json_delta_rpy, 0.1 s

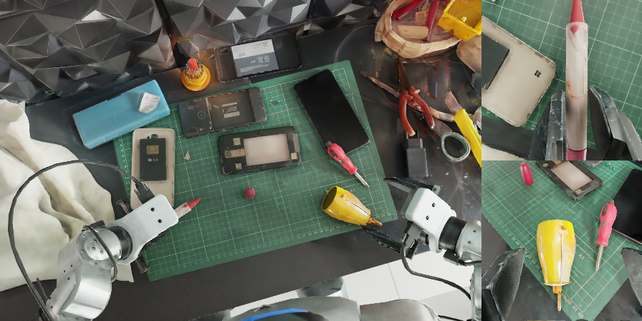R 142 -216 87, 58 58 -57, 70 -72 -2, 76. L 208 124 40, 15 -47 -87, -95 -30 0, 15. Camera 145 5 822, 16 -5 -99, -27 -96 0

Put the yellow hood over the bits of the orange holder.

{"right": {"position": {"x": -0.7, "y": 1.8, "z": -2.8}, "rotation": {"roll": -0.1, "pitch": -0.2, "yaw": 0.3}, "grip": 0.92}, "left": {"grip": 0.00}}
